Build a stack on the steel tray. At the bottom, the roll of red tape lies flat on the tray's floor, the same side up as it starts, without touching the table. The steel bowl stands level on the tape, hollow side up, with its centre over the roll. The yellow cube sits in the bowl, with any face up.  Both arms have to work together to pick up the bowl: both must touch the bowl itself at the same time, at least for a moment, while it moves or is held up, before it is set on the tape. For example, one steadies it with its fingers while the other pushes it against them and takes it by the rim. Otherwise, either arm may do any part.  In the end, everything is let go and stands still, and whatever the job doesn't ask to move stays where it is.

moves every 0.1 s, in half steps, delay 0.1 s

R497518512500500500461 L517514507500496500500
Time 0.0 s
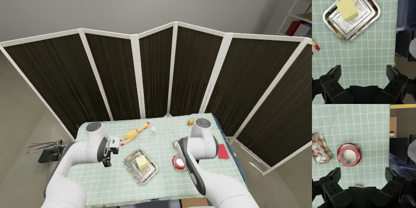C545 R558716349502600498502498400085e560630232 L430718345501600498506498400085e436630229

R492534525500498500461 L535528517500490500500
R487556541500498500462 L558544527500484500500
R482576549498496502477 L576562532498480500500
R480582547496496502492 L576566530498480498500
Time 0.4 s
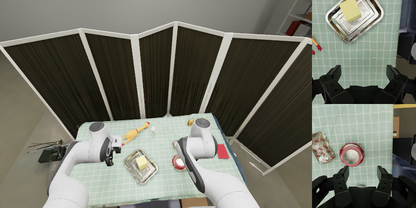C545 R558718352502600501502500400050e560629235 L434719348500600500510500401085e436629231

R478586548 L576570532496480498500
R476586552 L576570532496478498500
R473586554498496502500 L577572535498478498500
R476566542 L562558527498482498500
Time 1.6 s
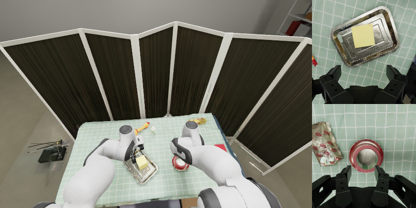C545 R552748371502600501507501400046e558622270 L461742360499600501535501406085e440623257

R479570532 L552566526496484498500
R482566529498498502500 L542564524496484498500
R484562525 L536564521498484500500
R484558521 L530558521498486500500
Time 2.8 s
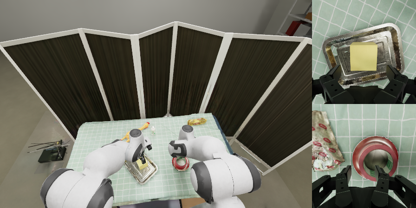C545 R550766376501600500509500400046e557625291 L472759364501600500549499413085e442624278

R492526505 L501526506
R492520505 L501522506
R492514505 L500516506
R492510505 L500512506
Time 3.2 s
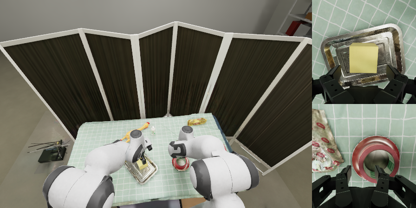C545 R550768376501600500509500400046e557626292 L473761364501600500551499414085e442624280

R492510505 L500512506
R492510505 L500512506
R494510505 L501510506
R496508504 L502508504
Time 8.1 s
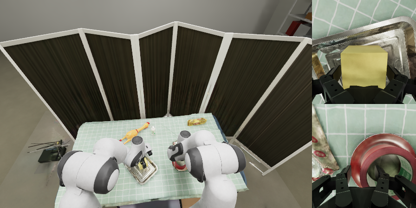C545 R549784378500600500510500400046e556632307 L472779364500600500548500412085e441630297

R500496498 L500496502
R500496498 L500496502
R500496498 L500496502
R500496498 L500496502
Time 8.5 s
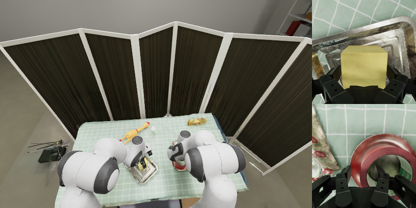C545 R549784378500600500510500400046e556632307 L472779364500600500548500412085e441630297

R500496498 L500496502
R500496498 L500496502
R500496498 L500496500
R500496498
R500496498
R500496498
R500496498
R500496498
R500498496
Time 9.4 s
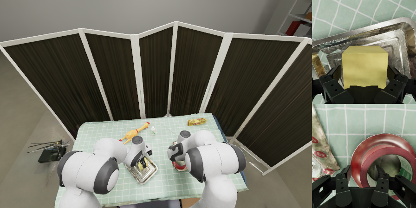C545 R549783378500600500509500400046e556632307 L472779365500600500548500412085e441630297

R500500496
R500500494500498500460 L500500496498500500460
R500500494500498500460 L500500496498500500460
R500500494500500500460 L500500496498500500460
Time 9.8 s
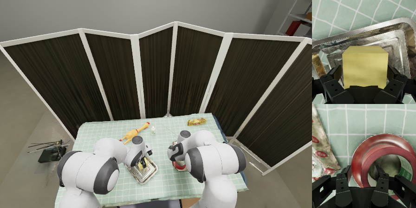C545 R549783378500600500509500400038e556632307 L472779365500600500548500412076e441630297

R500500494500500500470 L500500498500500500460
R500500496500500500485 L500502498498500500460
R500500498500500500486 L500502498498500500460
R500500498500500500486 L500502498500500500460
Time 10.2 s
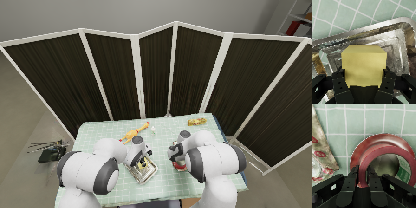C545 R549783378500600500509500400014e556632306 L472779365500600500548500412057e441629296

R500500500500500500486
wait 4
R498480500 L500488500
R498460500 L500476500
R482430499 L494456498
R466406497 L486438497
R436414493 L470434496
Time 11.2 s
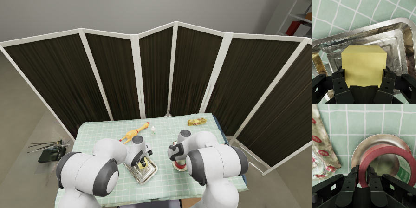C545 R549779378501600500510500400014e556630303 L472777365499600500548500412057e441628294

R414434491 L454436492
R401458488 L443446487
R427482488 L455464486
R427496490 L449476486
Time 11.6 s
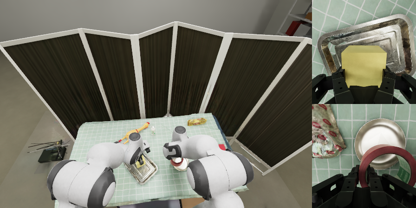C545 R537768377501600501510501400014e555626294 L467768364499600500549500413060e441625286

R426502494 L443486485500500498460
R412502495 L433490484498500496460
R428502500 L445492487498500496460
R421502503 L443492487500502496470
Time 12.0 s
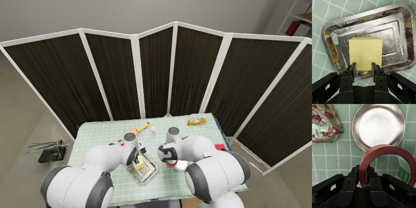C545 R528768375501600501510501400014e553626293 L461767363499600500549501413030e440624281

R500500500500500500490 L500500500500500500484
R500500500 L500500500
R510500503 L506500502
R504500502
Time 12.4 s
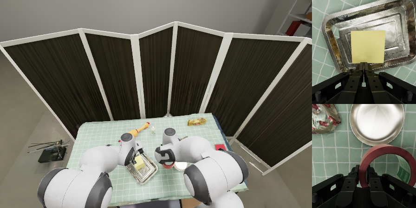C545 R523768373501600501509501400014e551626293 L457767362499600499549500413002e439624280

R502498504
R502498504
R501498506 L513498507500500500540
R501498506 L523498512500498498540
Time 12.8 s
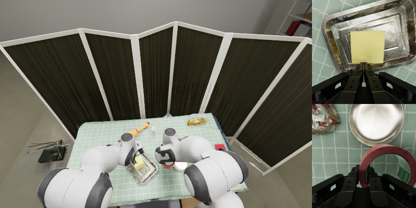C545 R523768373501600501509501400014e552626293 L457767362499600499549500413002e439624280

R501498506 L531496515500500498540
R501498506 L533498515500500498540
R501498506 L533498515500500498540
R500498504 L529500512498500498540
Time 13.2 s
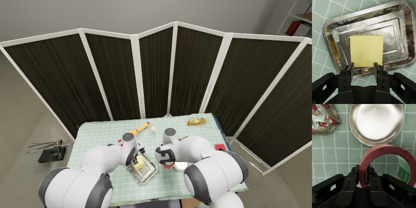C545 R523768373501600501509501400014e552626293 L459766362499600500549501413038e440624280

R500498504 L529502512498500498535
R498498504 L527504514498498498524
L529504514498498498512
L523506512
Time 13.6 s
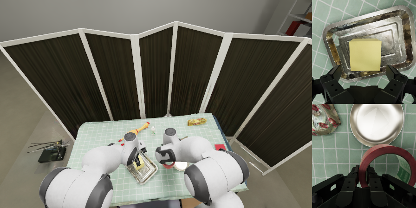C545 R523768373501600501509501400014e552626292 L462765363499600501549501413084e440624280

L519508512
L513510509
L511510509
L509508509
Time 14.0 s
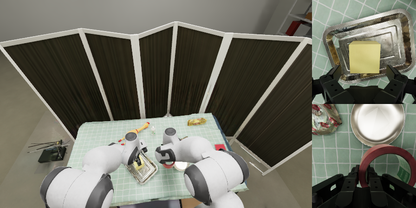C545 R523767374501600502510502400014e552626292 L464765364499600501549501413085e440624280

L509508509
L509506509
L507506507
L504504502
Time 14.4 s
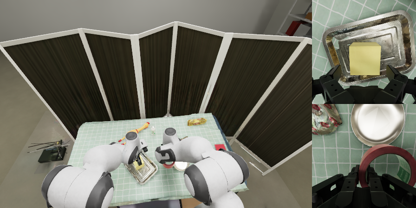C545 R523767374500600502510502400014e552626292 L465766364500600500549500413085e440624282

hold
hold
L498496498
L498496500
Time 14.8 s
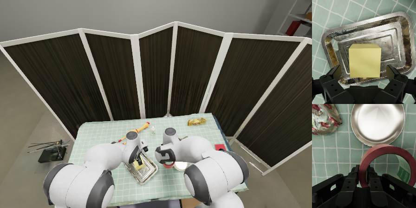C545 R523767374501600502510502400014e552626292 L465766365500600500549500413085e440625283

L498496500
L498496500
L498496498
L498496498
L498496498
L498496498
L498496498
L498496498
L498496498
L498496498
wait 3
L498502498
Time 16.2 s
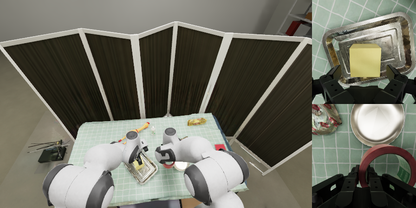C545 R523767374501600502510501400014e552626293 L465765365500600500549500413085e440625283

L498502498
L498520498
L500538498500502500500
L500538498
L502548502
L503552506
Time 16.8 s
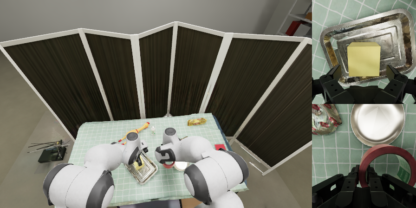C545 R523768374501600501510501400014e552626293 L465767364499600500549500413085e440625284

L503554508
L503546510
L503544510
L503538510
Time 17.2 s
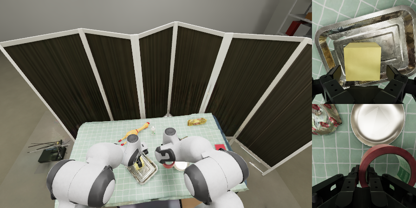C545 R523768374501600501510501400014e552626293 L465772363499600500549500413085e440626288

L505538512
L505536512
L505536508
L503536506
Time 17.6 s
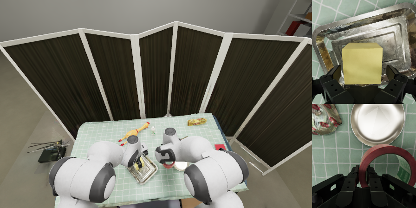C545 R523768374501600501510501400014e552626293 L465775363499600500549500413085e440627290

L503530506
L503526508
L503520508
L503518508
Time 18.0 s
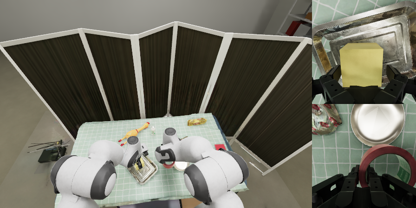C545 R523768374501600501510501400014e552626293 L465777363499600499549500413085e440628292

L503518508
L503518508
L503516508
L501514506
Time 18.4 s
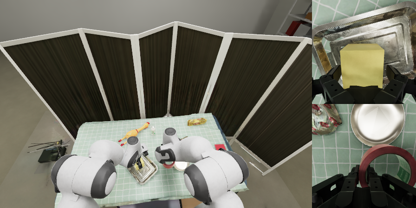C545 R523768374501600501510501400014e552626293 L465778363499600500549500413085e440628293

L501508506
L501502506
L503496506
L503494506
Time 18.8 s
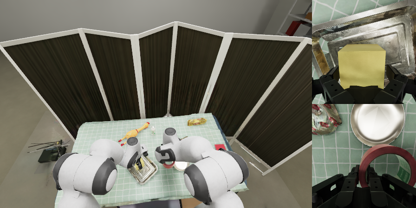C545 R523768374500600501510501400014e552626293 L465780363500600500549500413085e439629295

L502496504
hold
hold
hold
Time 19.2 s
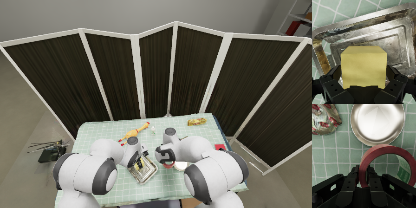C545 R523768374500600501510501400014e552626293 L465779364500600500549500413085e439629295

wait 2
L498500498498500500460
L498498500500500500460
L500498500500500500460
L500498500500500500460
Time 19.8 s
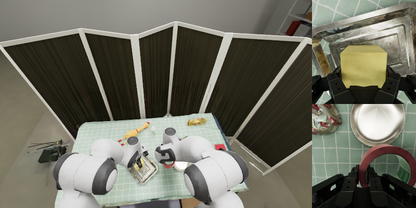C545 R523768374500600501510501400014e552626293 L465779364500600500549500413063e439629295

L500498500500500500460
L500498500500500500460
L500498500500500500460
hold
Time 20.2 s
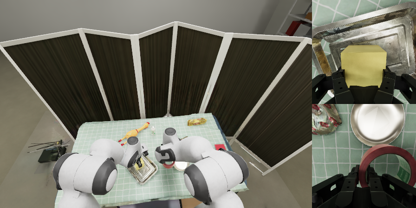C545 R523768374500600501510501400014e552626293 L465779364500600500549500413057e439629295

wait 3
R480500498 L498480500
R460500499 L498462500
R432500498 L484440497
R412502499 L473424492
R418504497 L469428489
